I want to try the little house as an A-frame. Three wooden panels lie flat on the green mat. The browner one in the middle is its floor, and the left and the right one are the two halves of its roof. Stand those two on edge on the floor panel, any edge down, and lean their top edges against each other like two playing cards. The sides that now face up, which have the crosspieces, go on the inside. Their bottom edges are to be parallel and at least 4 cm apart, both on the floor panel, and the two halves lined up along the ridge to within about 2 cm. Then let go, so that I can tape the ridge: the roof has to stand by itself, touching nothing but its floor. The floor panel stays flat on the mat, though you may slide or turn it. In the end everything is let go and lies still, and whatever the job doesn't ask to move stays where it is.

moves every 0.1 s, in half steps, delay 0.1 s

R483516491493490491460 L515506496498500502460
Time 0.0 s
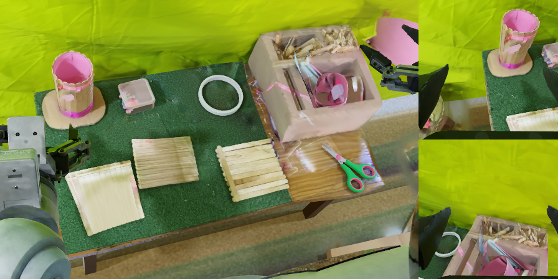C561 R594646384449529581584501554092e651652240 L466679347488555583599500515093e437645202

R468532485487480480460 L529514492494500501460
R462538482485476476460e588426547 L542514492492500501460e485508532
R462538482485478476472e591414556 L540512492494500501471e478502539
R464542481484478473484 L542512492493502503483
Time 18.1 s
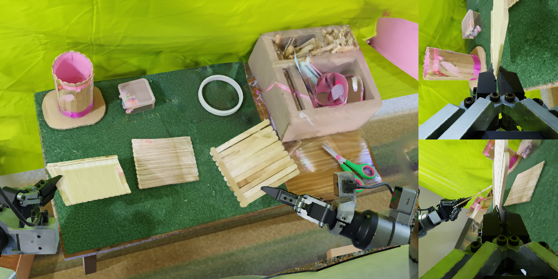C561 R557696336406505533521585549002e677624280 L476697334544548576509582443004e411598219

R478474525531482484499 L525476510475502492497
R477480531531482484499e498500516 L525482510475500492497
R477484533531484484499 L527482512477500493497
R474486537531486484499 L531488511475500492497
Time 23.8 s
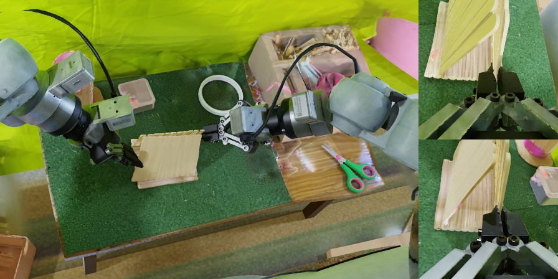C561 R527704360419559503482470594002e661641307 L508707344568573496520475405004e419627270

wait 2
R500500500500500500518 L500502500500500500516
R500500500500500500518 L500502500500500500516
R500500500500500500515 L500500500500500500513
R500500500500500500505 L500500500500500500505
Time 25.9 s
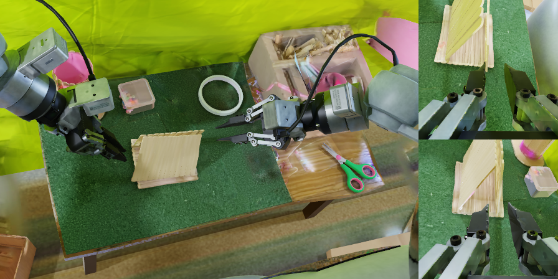C561 R539692357419559503482471594019e670628304 L499693343568573495521475406018e415620266

R509484495 L494482499
R498498498 L503498496
hold
hold
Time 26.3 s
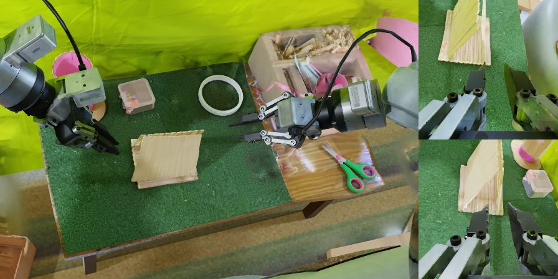C561 R542688356419559503482470594019e673622302 L497688343568574496521475405018e414617264

hold
hold
hold
hold
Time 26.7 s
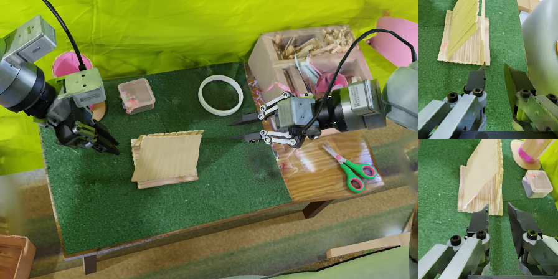C561 R542688356419559503482470594019e673622302 L497688343568573496521475405018e414617264

hold
hold
hold
hold
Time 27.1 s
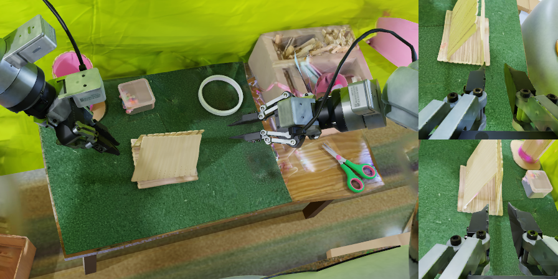C561 R542688356419559503482470594019e673622302 L497688342568573495521475405018e414617264

hold
hold
hold
hold
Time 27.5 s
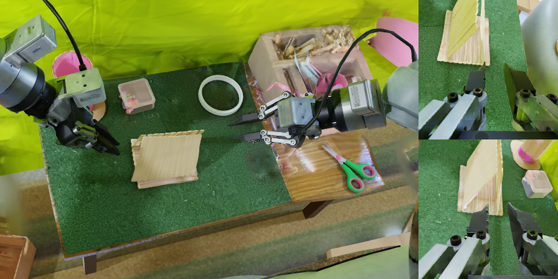C561 R542688356419559503482470594019e673622302 L497688342568573495521475405018e414617264

done
